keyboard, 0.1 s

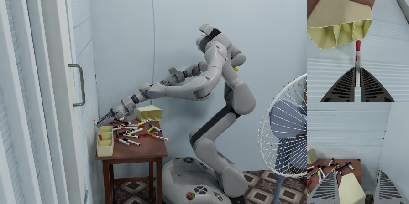R 11 634 2050, -91 40 -11, -12 0 99, 119. L -313 670 1463, -83 51 -24, 28 1 -96, 14. Camera 870, 0 34 94, 100 0 0

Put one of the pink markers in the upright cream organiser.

R> x1 L> a2 f1 s1 x14
